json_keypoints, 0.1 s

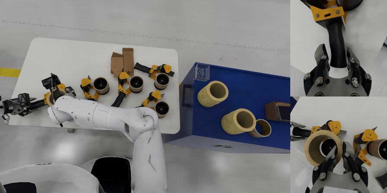R 455 135 126, 56 34 -76, 50 -87 -2, 15. L 422 332 38, 32 -57 -76, -95 -21 -25, 54. Camera 154 -205 934, 34 -8 -94, -3 -100 8
{"right": {"points": [387.6, 94.6, 217.2, 445.9, 150.1, 126.5, 463.4, 119.5, 125.8]}, "left": {"points": [383.3, 399.6, 128.7, 387.0, 324.0, 28.6, 456.8, 339.3, 46.8]}}

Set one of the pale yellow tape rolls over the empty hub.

{"right": {"points": [386.2, 94.1, 198.7, 447.9, 143.2, 107.7, 458.0, 125.9, 107.4]}, "left": {"points": [383.2, 399.7, 128.8, 406.3, 328.3, 33.8, 437.3, 335.1, 41.8]}}
